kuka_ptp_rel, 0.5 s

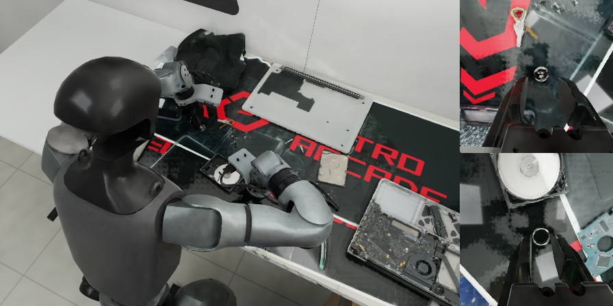R joints -61 -66 57 -24 59 63 14, 232 -133 12, 15 26 -96, 88 -47 1, 23. L joints -80 33 -56 32 -5 51 -67, 358 84 32, 8 -28 -96, -96 -30 0, 36. Camera -205 -305 864, 50 26 -82, 47 -88 0

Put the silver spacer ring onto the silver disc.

R: PTP_REL {A1 -0.37, A2 0.04, A3 -0.10, A4 0.03, A5 0.47, A6 0.45, A7 0.16}
R: GRIP(14.3)
L: GRIP(34.9)
